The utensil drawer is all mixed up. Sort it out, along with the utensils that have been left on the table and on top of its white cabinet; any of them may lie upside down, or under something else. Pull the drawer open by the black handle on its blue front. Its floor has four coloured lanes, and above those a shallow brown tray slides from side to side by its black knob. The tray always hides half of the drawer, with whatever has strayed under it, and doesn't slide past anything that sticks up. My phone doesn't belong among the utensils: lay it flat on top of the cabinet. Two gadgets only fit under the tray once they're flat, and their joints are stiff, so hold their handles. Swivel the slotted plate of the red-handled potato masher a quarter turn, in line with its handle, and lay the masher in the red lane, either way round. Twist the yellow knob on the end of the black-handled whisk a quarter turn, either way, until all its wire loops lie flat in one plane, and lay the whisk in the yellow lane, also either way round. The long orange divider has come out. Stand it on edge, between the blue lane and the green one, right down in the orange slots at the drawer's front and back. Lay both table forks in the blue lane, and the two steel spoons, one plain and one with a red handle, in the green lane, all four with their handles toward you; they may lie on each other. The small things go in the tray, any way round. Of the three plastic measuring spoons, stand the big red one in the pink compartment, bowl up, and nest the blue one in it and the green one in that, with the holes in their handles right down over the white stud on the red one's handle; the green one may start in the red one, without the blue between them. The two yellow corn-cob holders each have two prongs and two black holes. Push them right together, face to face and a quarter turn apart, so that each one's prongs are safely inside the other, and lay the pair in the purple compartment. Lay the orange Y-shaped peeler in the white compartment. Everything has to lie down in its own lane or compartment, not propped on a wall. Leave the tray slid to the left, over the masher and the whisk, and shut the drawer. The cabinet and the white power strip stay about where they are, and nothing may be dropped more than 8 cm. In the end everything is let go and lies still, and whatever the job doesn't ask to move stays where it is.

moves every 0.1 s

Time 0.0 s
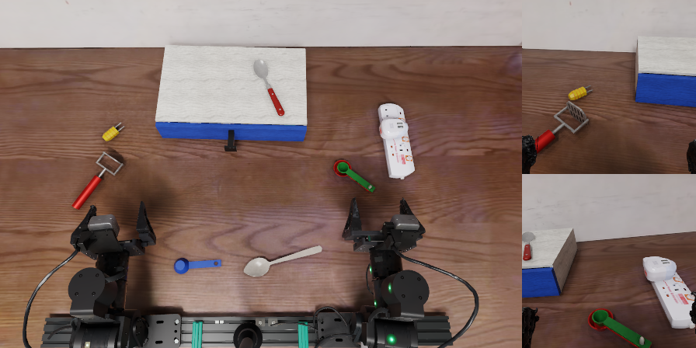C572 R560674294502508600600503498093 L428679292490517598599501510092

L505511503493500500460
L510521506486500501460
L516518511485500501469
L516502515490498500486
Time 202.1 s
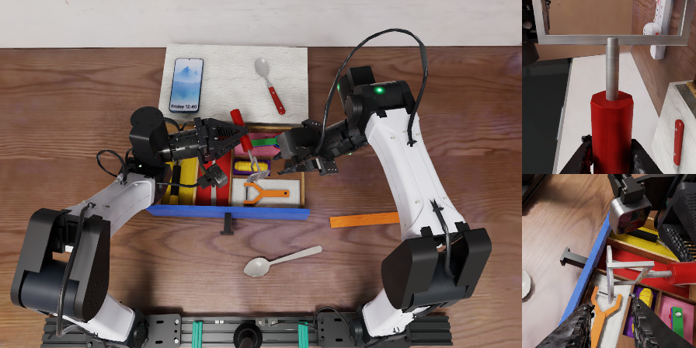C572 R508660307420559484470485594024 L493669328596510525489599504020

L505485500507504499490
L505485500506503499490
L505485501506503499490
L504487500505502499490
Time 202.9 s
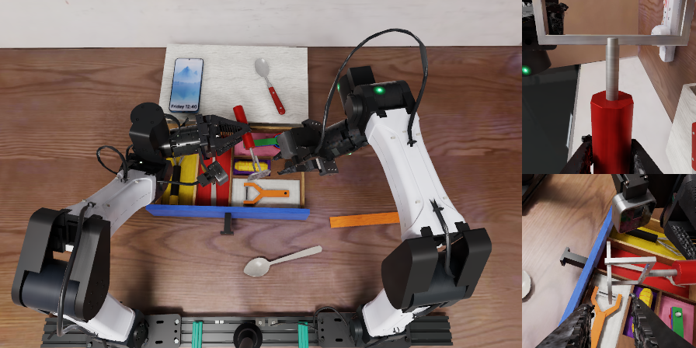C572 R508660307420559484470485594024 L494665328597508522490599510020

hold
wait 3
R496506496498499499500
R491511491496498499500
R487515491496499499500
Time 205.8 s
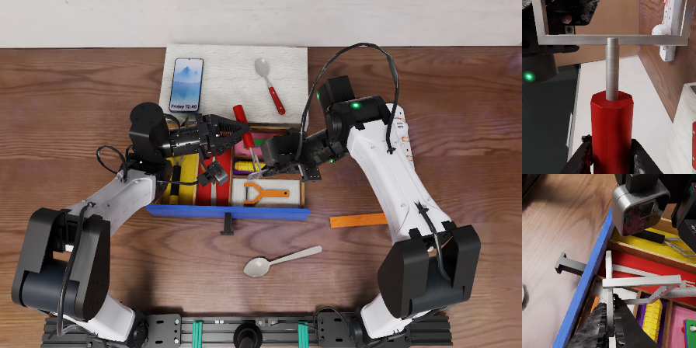C572 R502667306421559484471488595003 L494665328597508523490599510020

hold
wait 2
R501501496
R502501492
R503503482497503500498
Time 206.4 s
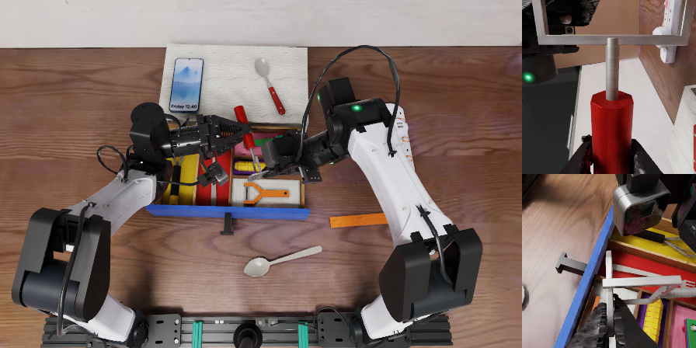C572 R502667305421559485472487595003 L495665328597507521490599511020

R504504474496506500498
R501506475494515501498 L497500503
R497507479493523503498 L495499507499495500490
R491505483489531504498 L492499511497493500490
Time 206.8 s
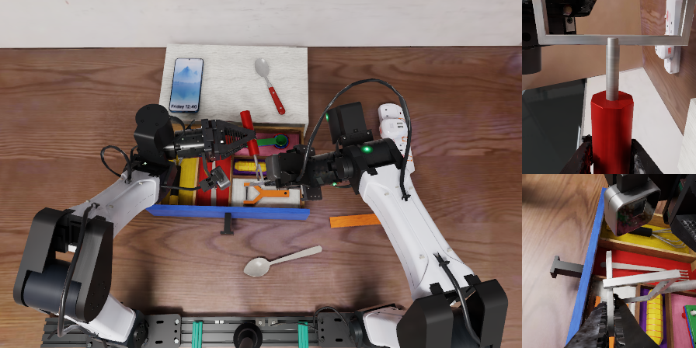C572 R503669301418557504492482598003 L497665324599507515491598517020

R488503485486535506498 L492500512494493500490
R484501488484538507498 L492500513493492500490
R482500491483539508498 L494502513492492500490
R481500494482541509498 L496502513492492500490
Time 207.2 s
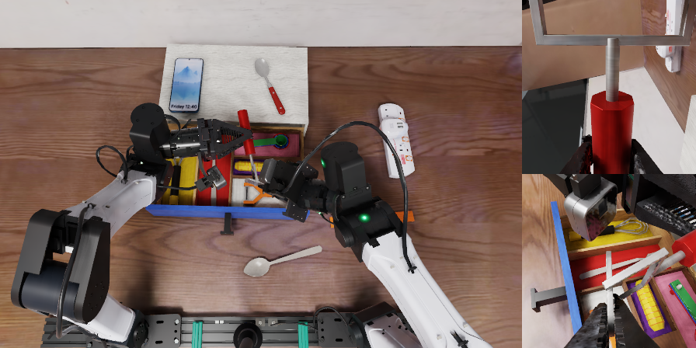C572 R500668301424553537535486593003 L495664325599506515491598517020

R480500496483541510498 L497502513493492500490
R483500500484544510498 L499502512495492500490
R486500504486546510498 L502502511496493500490
R497502508488548510498 L504502509497493501490
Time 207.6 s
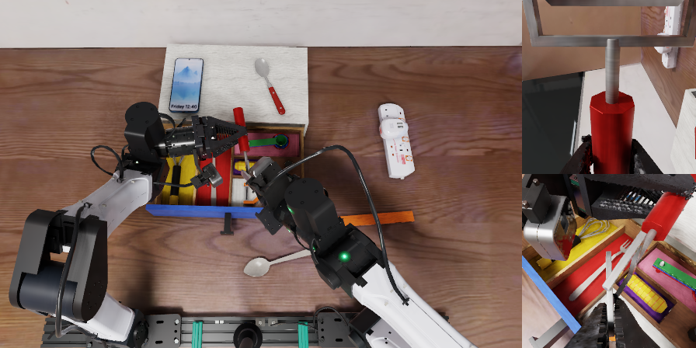C572 R497667301445553564574496567003 L493664326598507518491599512020

R507503512490550510498 L506502507499495501490
R512503513492543509498 L506501506499495501490
R516503513494536507498 L505500504501497501490
R512503510496524506498 L503500502
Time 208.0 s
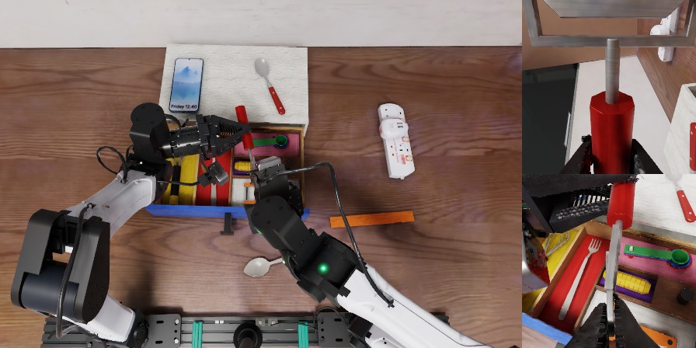C572 R499667303468554578594505535003 L495665328597508524489599509020

R507502508498515504498
R505501507499510503498 L498498499
R504501506499508501498 L498498498
R503501506499507501498 L499498498
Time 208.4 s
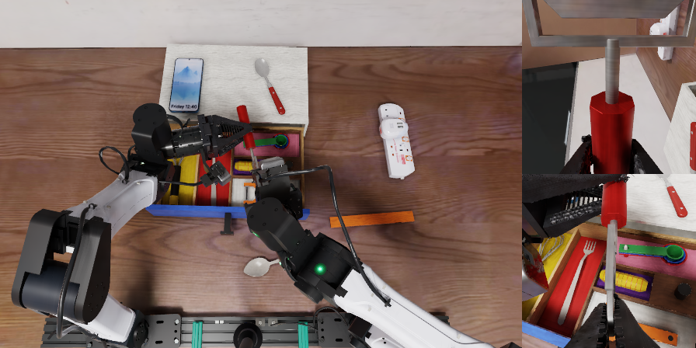C572 R499668303471554579595507530003 L495666328597509524489599509020

R503501506499507501498 L499498497
R503501506499505501498 L499497497
R503500505499504500498 L500497496501503499490
R502500503 L500497496501504499490
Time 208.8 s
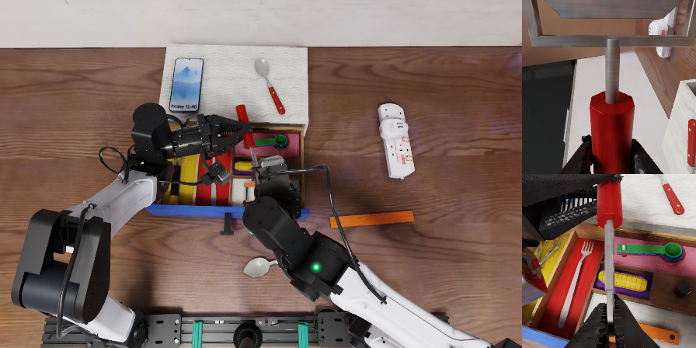C572 R499668303474555579596508526003 L495666329596509526488599508020

R502500502 L501497495501504499490
R502500502 L501497495501504499490
R502500502 L502497495501504499490
R502501502 L502497495501503499490
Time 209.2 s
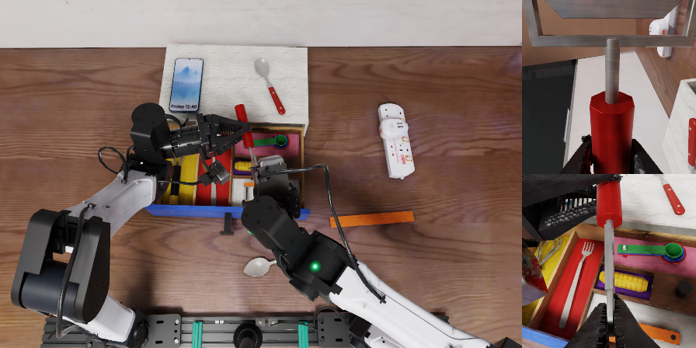C572 R499668303474555579596508526003 L494666329596509525489599509020

R503501501 L502498495501503499490
R503502501 L502499495500503500490
R503502501 L503500495500503500490
R503502501 L503500495500503500490
R503503501500501500528 L503500495500503500490
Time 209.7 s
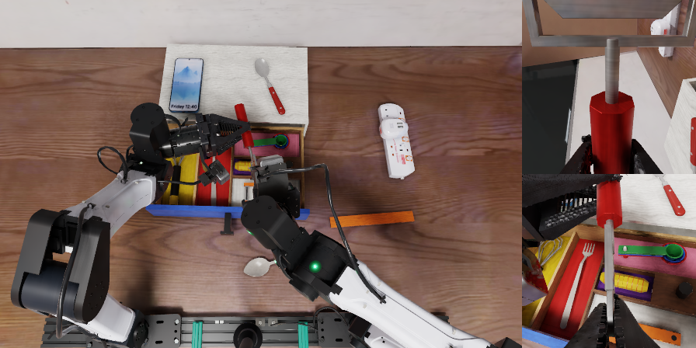C572 R499667303473555579596509526008 L494665329597508524489599510020

R503502501500501500528 L503500495500503500490
R503502501501500498516 L502502498
R502501500501498497500 L499504506498495501490
R502501500501498497500 L498504509498493501490
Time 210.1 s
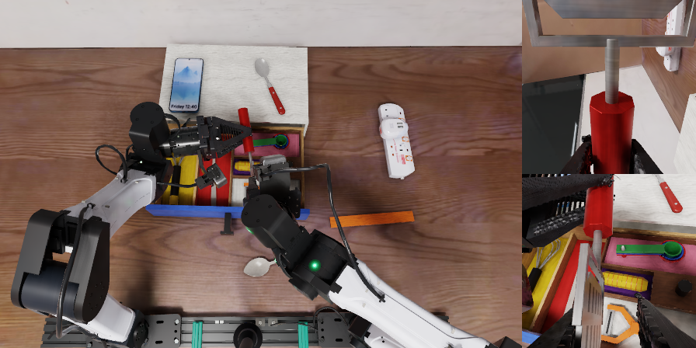C572 R499668304475555579597511523030 L495664326598507517491599512020

R501501499501498497500 L498504510498493501490
R502496498502498499500 L498504509498494501490
R502491498503498501500 L498503507498495501490
R502485496504499503500 L499502505499496500490
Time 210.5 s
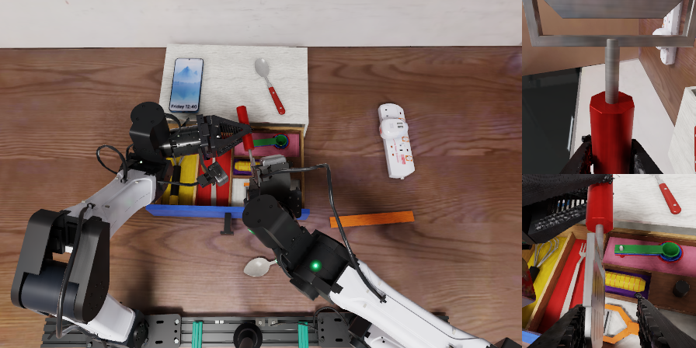C572 R500668304475555580597509524030 L495665327597508521490599511020

R501480495505499505500 L499501503
R501477489505499505500 L498499502
R501475483504499505500 L497499502
R503488479500500500500 L489497505496496499490
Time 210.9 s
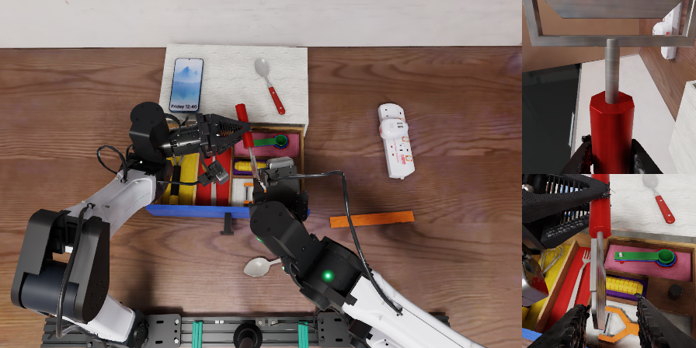C572 R502663302473551582596511525030 L495664329597508523489599511020

R503498479497500497500 L482496508494492498490
R498500488496501498500 L465492510487483496490
R493495496498501502500 L453491508481475494490
R479497507495502504500 L442495505472468492490
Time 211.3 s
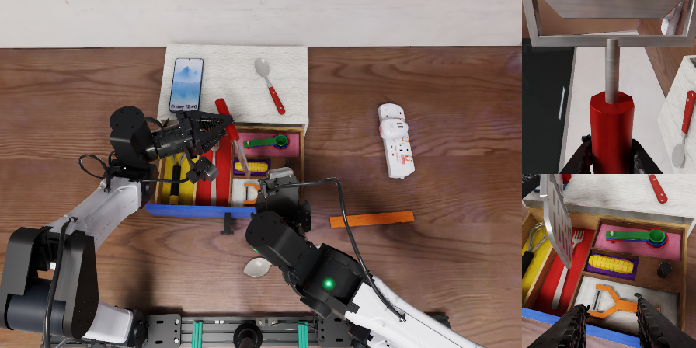C572 R504666297478558579597505524030 L486662331593508537491600502020

R468504515490502504500 L437501505465464490490
R457514523483503504500 L432509506460461489490
R451521527478504504500 L430514507458459488490
R448526530475505504500 L428526508454458488490
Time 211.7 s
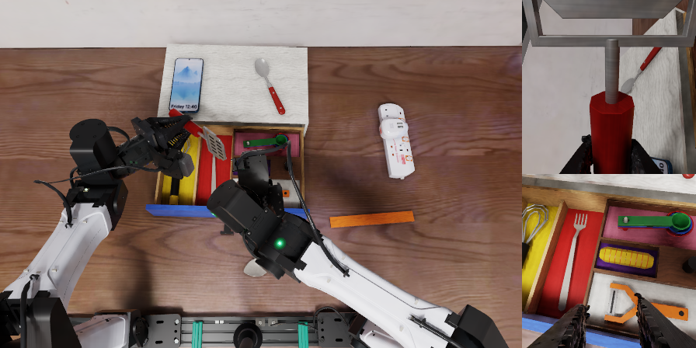C572 R492675305486574566598502518030 L462664331570527566510588454020

R446528530474506505500 L427536508452458488490
R447528528474506505500 L426531509453457489490
R448527527475506505500 L425519509457457491490
R454525523477506505500 L427515507459458492490
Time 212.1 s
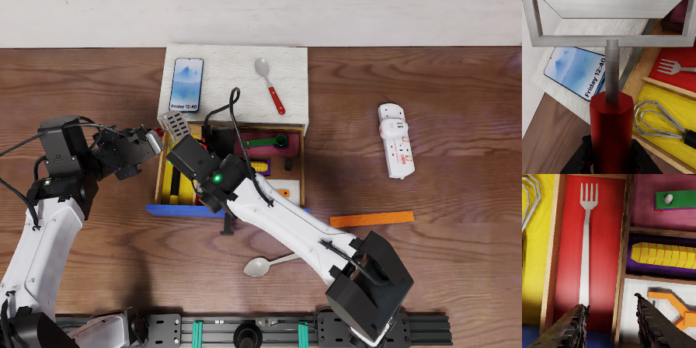C572 R479687314495590542599500510030 L439674329542562566546549425020

R458523520479506505500 L429521504458458492490
R469515511482505503500 L441523494460463492490
R477510505484504502500 L452521487463468493490
R485502500488503502500 L469514487473478494490
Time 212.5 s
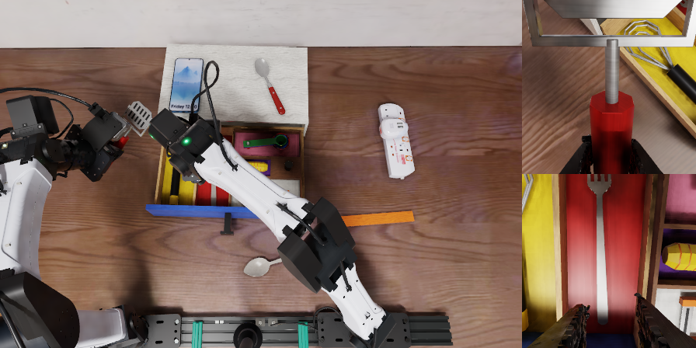C572 R473694318502597523600497505030 L421681323526587542575509435020

R489498499492503503500 L481508491482485496490
R491497499496502504500 L491505497491492497490
R492498500498502504500 L496505502496496497490
R492500500498501504500 L498505504498498497490
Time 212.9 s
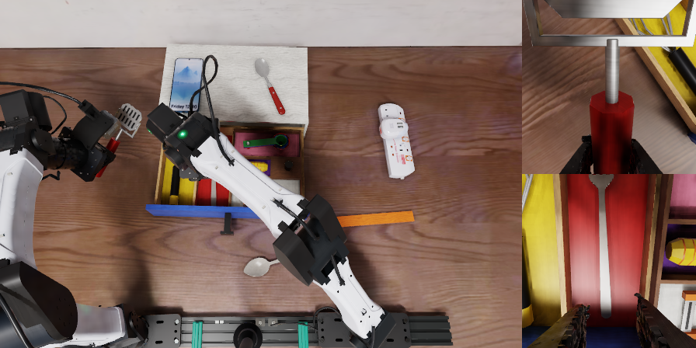C572 R472693317502598519600497504030 L418681321523591535581503441020

R493500500499501503500 L498506504498499497490
R493500500499501503500 L499506504498499497490
R493500500499501503500 L499505504499499497490
R494500500499501503500 L500504502
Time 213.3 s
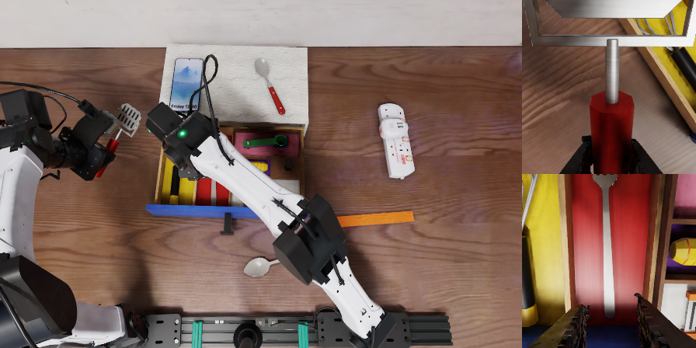C572 R471693317501598518600499504030 L417682321523591534581501442020

R496501499 L501502502
R497500500 L502500502
L502500502
L501499501
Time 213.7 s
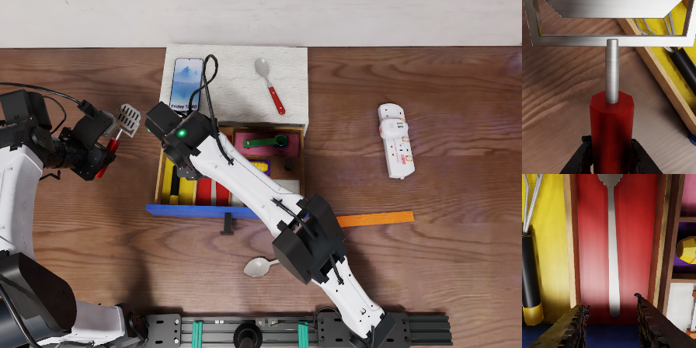C572 R471693317499598517600500503030 L418683321525591534581499442020

hold
hold
hold
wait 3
R501514496495500499500
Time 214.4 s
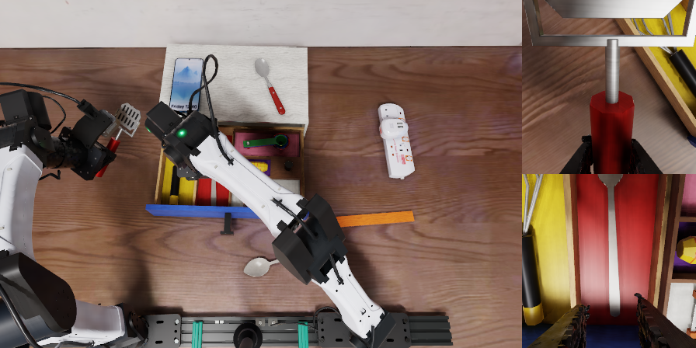C572 R471693317499599517600500503030 L418682322525591534581499442020

R502528491490500499500
R504540488486500498500
R507544485485501498500
R507543486487500498500
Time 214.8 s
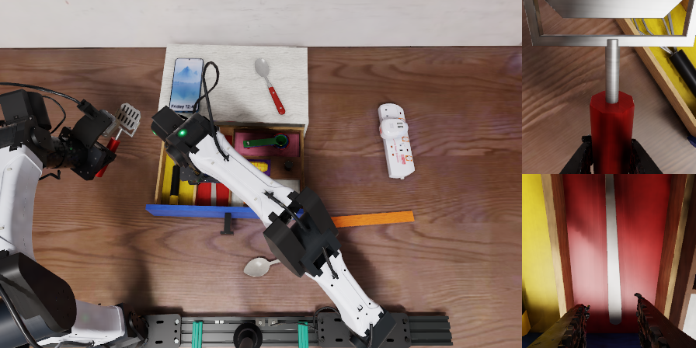C572 R471703315500600507600500502030 L418682322525591534581499442020

R507540486489500498500
R504533490493499499500
R503528493495499499500
R503520495497499500500
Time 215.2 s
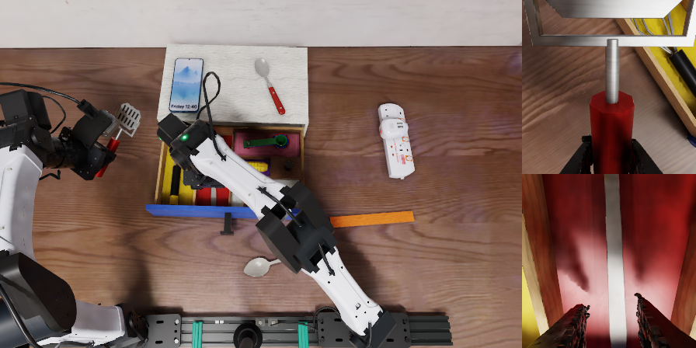C572 R470712315499600503600501502030 L418682322525591534581499442020

R504516495
R506512494497499498500
R506509494497499498500
R506509494497499498500
R506509494497499498500
R506509494497499498500
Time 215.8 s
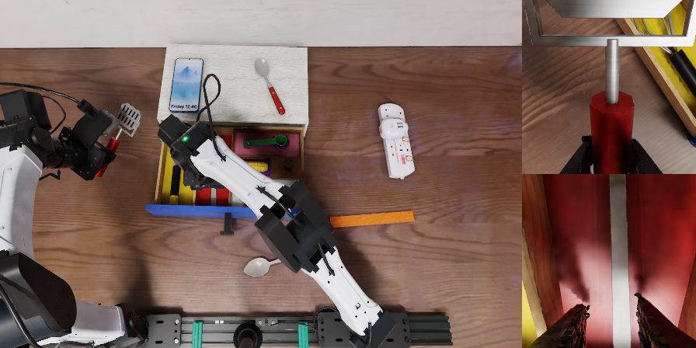C572 R470713315499600503600501502030 L418682322525591534581499442020

R507509494497499498500
R506508495
R504505497
R501502499
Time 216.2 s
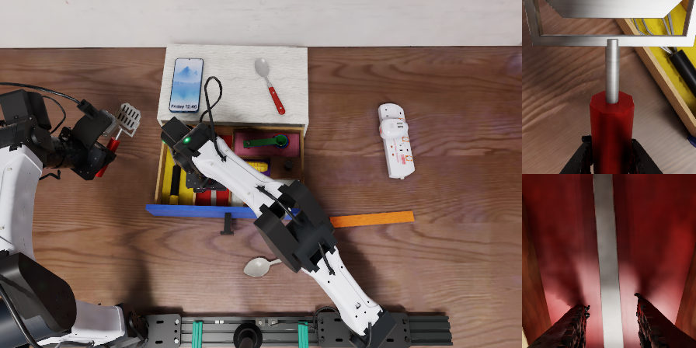C572 R471715314500600500600500502030 L418682322525591534581499442020

hold
hold
R501500499500500500470
R501500499500500500470
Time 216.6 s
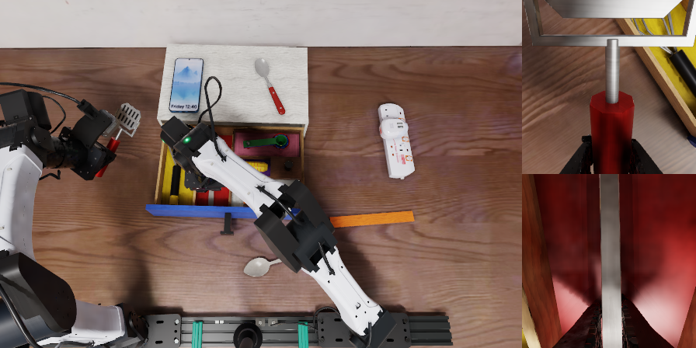C572 R470715314497600500600503502011 L418682322525591534581499442020

R504497500501500498490
R503495501502500498490
R500489504503500500490 L500498500
R496483507504500501490 L500497500
R493466511505500502490 L503496500500499501490
R488449515507500504490 L506495499500498502490
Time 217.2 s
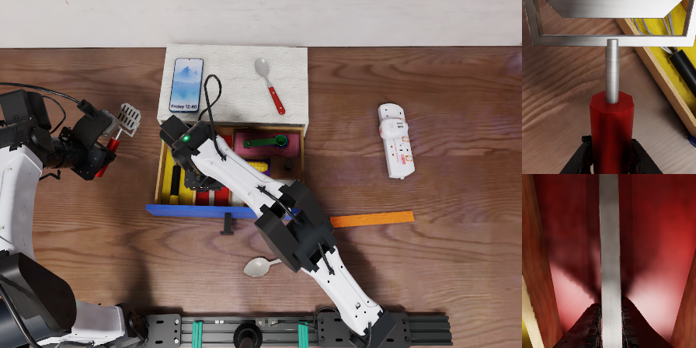C572 R470711314498600499600502502011 L418682322525591534582499442020

R492432513508500505490 L519500498496494502490
R501425506507500504490 L531505497492490503490
R518433501504501501490 L551509497489484504490
R526436503505501501490 L561513496487478505490
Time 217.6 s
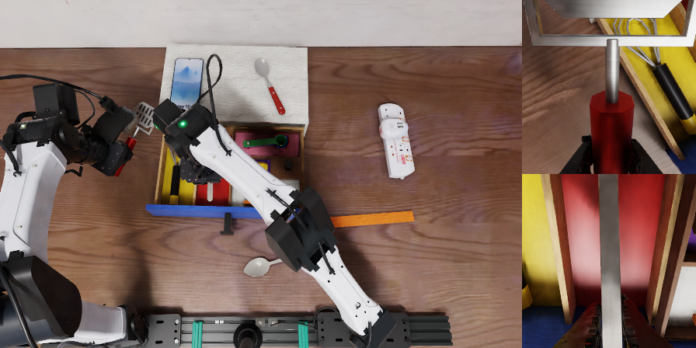C572 R473697312500600497600500502011 L430684323520594529585498448020

R541440509506501502490 L568516493485473505490
R550439516509500504490 L569518491483468505490
R565445517509499504490 L568521491481466505490
R573455516508498503490 L567521494481466506490
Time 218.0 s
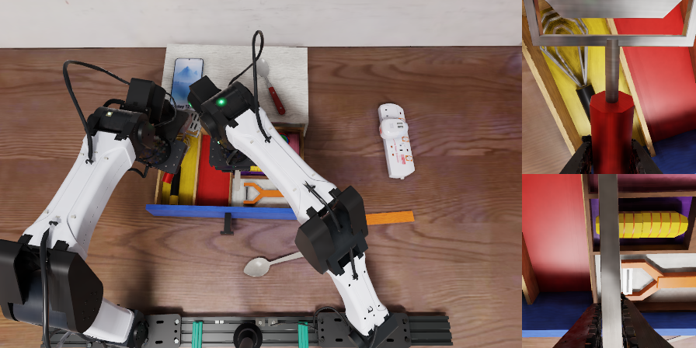C572 R491686316500600498600500499011 L456688320512598514594493467020

R577465515507497501490 L554516491483469508490
R576470514506496501490 L544512488485472509490
R574478512505495500490 L526506490490478508490
R573484511504495499490 L515504493494484507490
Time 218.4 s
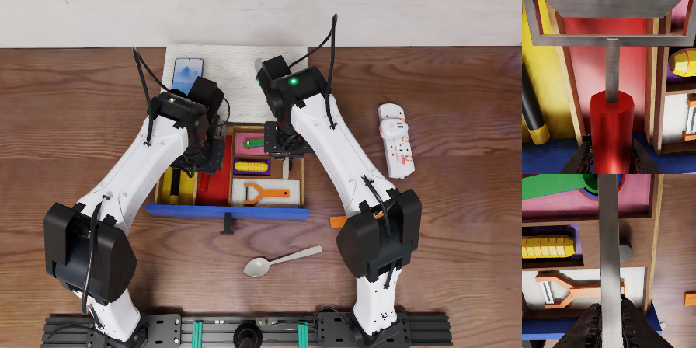C572 R518683321500600497600500497011 L471691316505600499599495490020

R562490509503494499490 L505503496497490506490
R552494508504494499490 L501504498498494505490
R534492507505494500490 L500505499498497505490
R521487505506495500490 L499505498498499505490
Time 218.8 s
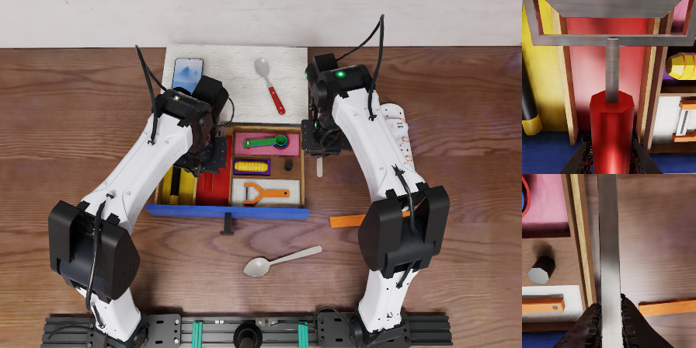C572 R535687324500600494600500499011 L472690316504600498600496498020

R509482505507496500490 L499506498498500505490
R503480502507497500490 L499505498499500504490
R501480502507498500490 L500505498499500503490
R501480502507499500490 L500503498
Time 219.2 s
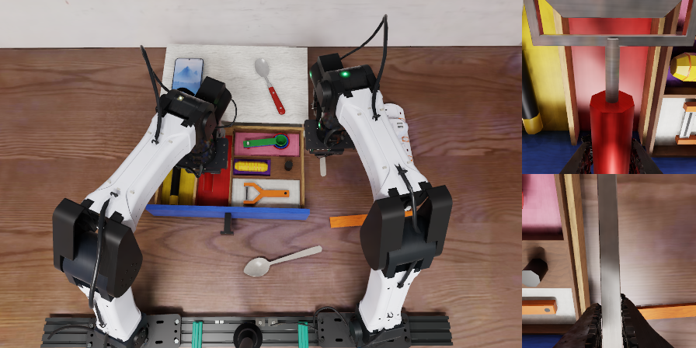C572 R536688324500600494600500502011 L472691316502600497600498498020

R501479502507499500490 L500502499
R501479501506500500490
R501481501506500500490
R501489501504500499490
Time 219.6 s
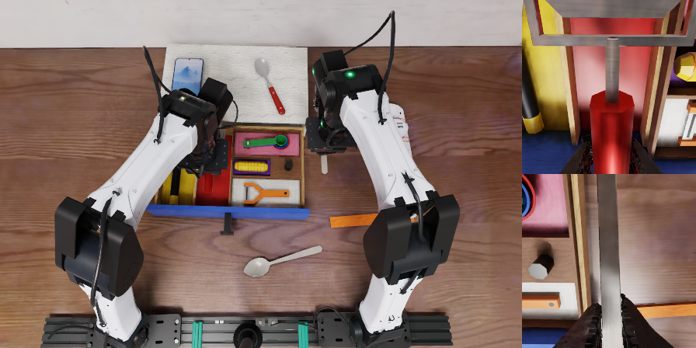C572 R536684325499600499600501502011 L472692315500600497600500498020

R501496501
hold
hold
hold
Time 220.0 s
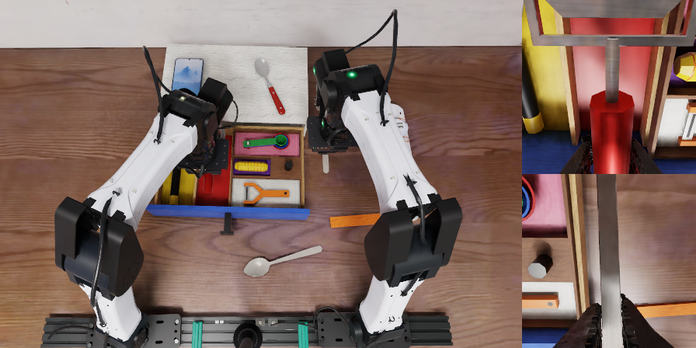C572 R536682325500600501600500502011 L472692315500600497600500498020

hold
L498505496499501501490
L497511493498501502490
L496518491497501502490
L495524491497501502490
L495526492
L495527492499501502490
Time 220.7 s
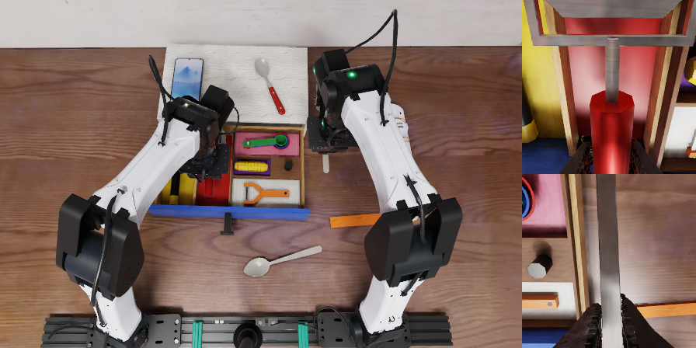C572 R536682325500600501600500502011 L472697314500600496600500497020

L495528492
L495528492
L496526494500501502490
L496528495
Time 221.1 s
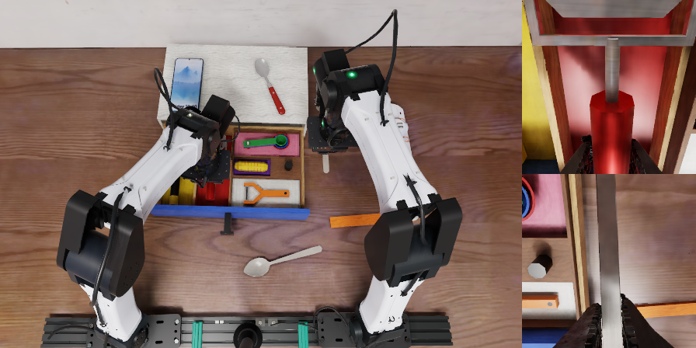C572 R536682325500600501600500502011 L472704315500600499600500497020

L496527494499500502490
L495526494499500501490
L496523495
L496520496500500501490
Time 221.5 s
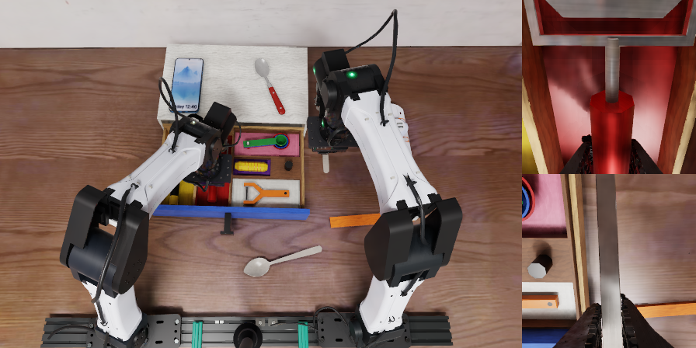C572 R536682325500600501600500502011 L472710315500600501600500496020

L496516496
L496513495
L496510494
L496509494
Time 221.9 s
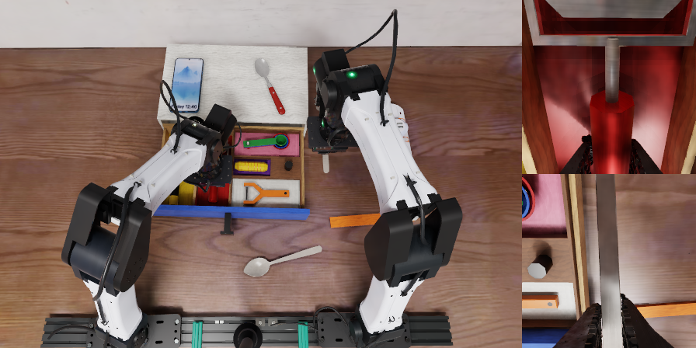C572 R536682325500600501600500502011 L472712316500600501600500496020

L496508495
L496508495
L496508495
L496507495
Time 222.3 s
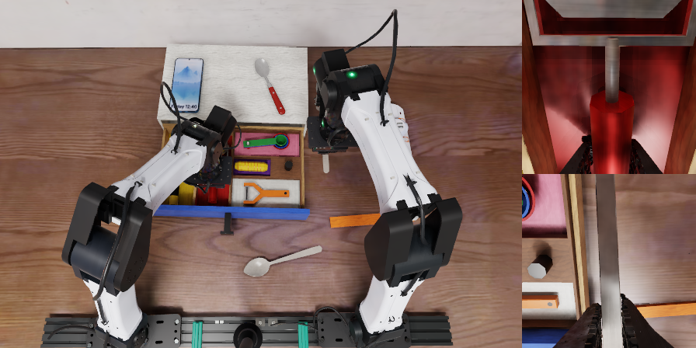C572 R536682325500600501600500502011 L472713315500600501600500496020

L497504496
L499502498
hold
hold
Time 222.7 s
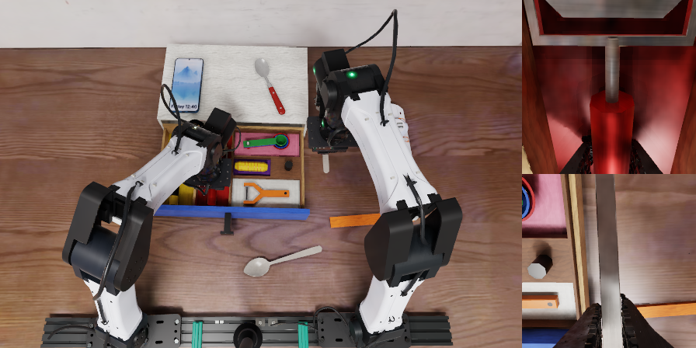C572 R536682325500600501600500502011 L471714314499600500600501496020

hold
R521485491503500500490 L500497501501500499515
R542470482506500501490 L501494502502500499515
R560465470506500500490 L502487505504500498512
R566463463506498500490 L504479508506500497500
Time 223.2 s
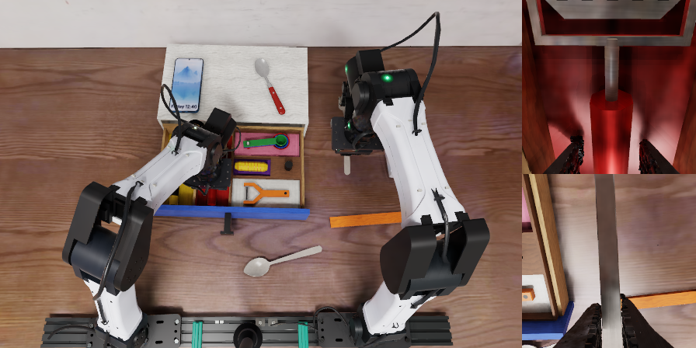C572 R547678322500600504600500498011 L471714314499600500600501496033

R556477460501495499490 L506466513509500496500
R546492461495494499490 L509453518511500495500
R529501469493493500490 L507444515508500496500
R518502476494494501490 L505442510504500498500
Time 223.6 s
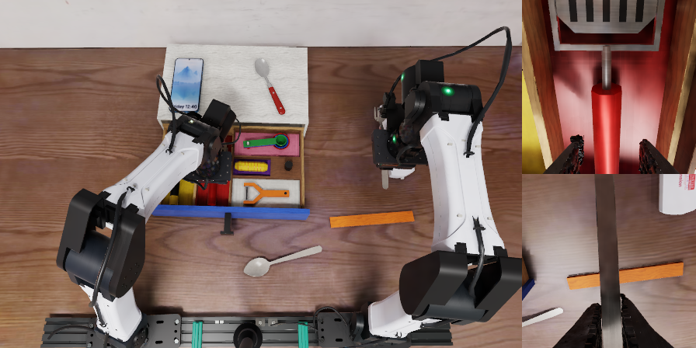C572 R565673313501600502600499498011 L472705316500600503600500496033

R507499483497494501490 L505448500501502499500
R502498487498495501490 L507454494500505500500
R499498488499496501490 L522465495503513498500
R499498489 L537473501507520496500
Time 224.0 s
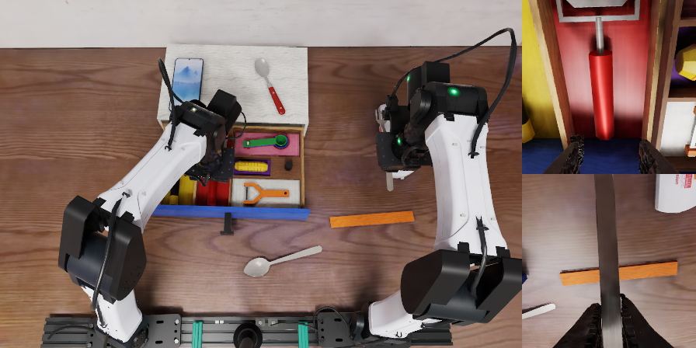C572 R567673312501600501600499501011 L475696313498600498600502490033

R499498488 L556479507511529493500
R499497488 L567484512514535492500
R500496491 L575490517515539491500
R500497495 L575496516514540492500
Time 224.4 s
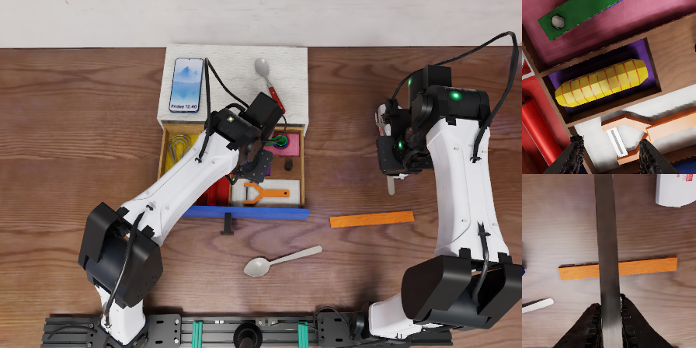C572 R567673310501600501600499502011 L498692317509599513590498457033

R500499497 L567495516514536492500
L560491515513532492500
L543487512510524494500
L531488510508517495500
